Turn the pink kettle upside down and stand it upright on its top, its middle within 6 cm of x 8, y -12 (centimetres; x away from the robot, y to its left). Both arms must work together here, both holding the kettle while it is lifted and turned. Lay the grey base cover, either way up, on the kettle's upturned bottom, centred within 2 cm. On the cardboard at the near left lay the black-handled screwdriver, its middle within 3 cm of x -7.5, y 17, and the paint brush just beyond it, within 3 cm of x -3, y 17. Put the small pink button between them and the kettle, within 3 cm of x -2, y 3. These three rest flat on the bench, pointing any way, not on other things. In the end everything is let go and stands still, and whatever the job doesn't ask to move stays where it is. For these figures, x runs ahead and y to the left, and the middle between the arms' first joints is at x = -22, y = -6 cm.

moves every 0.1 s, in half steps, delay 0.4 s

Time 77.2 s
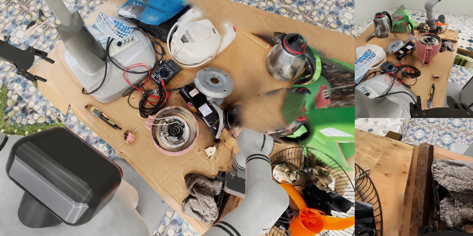C575 R547738247490594467405500530015e544627235 L404669332568571482474500403059e341595297

R474404506499518498490
R451406507496530498490
R427422509498532501490
R420436510498534501490e513478481
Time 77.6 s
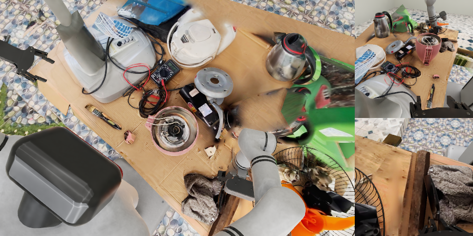C575 R546728247489594467405500531015e548621232 L404669332568571482474500403059e341595297

R421454509500530503490e507494486
R433468504498524501490
R436474504498524501490
R461482506500512503490
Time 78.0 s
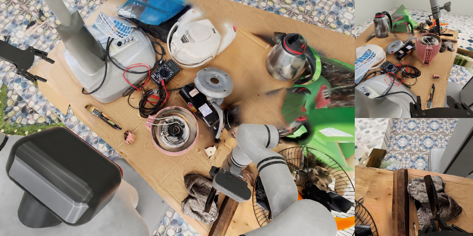C575 R533711249483594469415501552015e554610228 L404669332568571482474500403059e341595297

R460486508500512503490
R442482512500522503490
R428480513501522504490
R429484515501524504490
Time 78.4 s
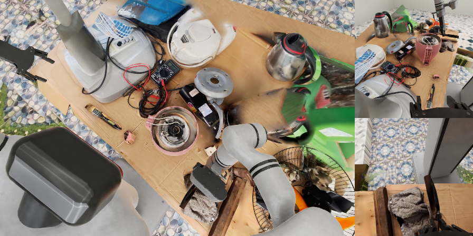C575 R520705250476593472426501567015e554609227 L404669332568571482474500403059e341595297

R429486518501524504490e494518505
R432486518501522504490e492522506
R433492517501522504490
R431494524501524504490
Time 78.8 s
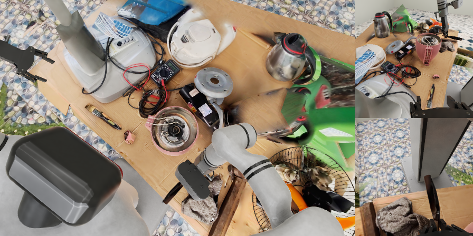C575 R508702252471593476438501578015e554610227 L404669332568571482474500403059e341595297

R437494524499522506490
R438494526501522504490
R436498530501524504490
R439498527502520506490
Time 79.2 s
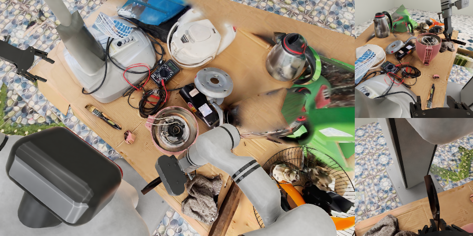C575 R494700256465592483454499589015e553613229 L404669332568571482474500403059e341595297

R442502527499522506490e480532514
R439506533499524506490e476538515
R443506529501522507490
R445510531502522506490
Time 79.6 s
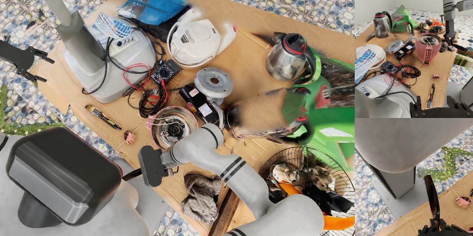C575 R481700262459591490472498596015e550617232 L404669332568571482474500403059e341595297

R443516535499524506490
R446514532499520506490
R450518534501522504490
R445522538501524504490
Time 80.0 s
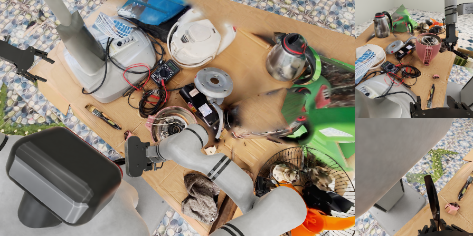C575 R470701269455589498490497599015e546623235 L404669332568571482474500403059e341595297

R449522535499522506490
R450526534499522506490e459546501
R450532537499524506490e453550497
R449530535501524507490
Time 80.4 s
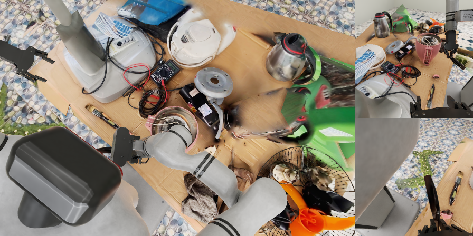C575 R459705276452588507509497600015e540629238 L404669332568571482474500403059e341595297

R450532534502524506490
R452538533499524506490
R453536531499524506490
R455540530501524504490
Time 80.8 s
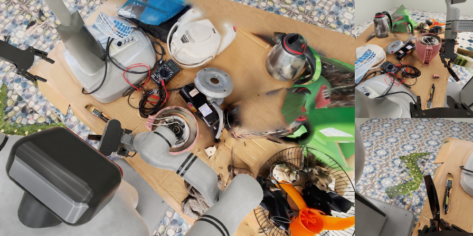C575 R450711284451586516527498596015e531638239 L404669332568571482474500403059e341595297

R452546530501524504490e450522503
R454544526499522506490e454516507
R472522516503510503490
R485524507501506502490
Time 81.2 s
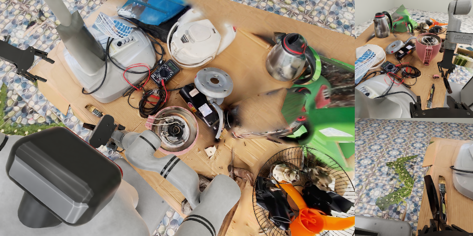C575 R441719292452584525544498590015e522645238 L404669332568571482474500403059e341595297

R494534505
R494534502498504501490e490496513
R491526502e497488521
R495520504
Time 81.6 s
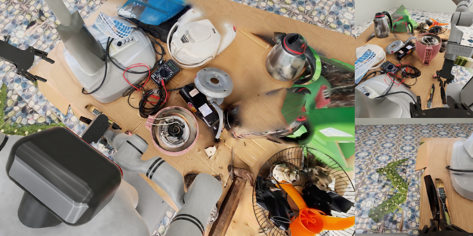C575 R434726296453582532555499583015e514649238 L404669332568571482474500403059e341595297

R497516503500502500490
R497512503
R500510503
R500508503
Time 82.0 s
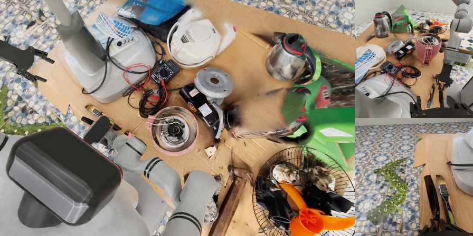C575 R432732297453582533558500582015e512648240 L404669332568571482474500403059e341595297

R500510503500502500490
R500510503
R500508503
R500504503
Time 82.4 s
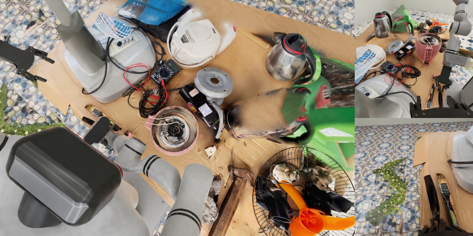C575 R432735297453582533558500581015e511646244 L404669332568571482474500403059e341595297

hold
hold
hold
hold
